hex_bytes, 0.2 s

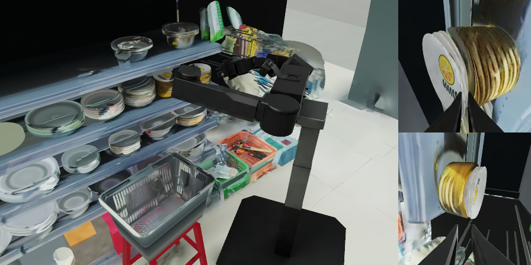R 102 739 1655, -68 42 60, -32 -91 27, 18. L -137 743 1559, -64 49 59, 32 87 -37, 7. Camera 844, 0 56 83, 100 0 0

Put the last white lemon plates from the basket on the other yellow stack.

7EB7F88038067FB7EED15800800800800800800FFF
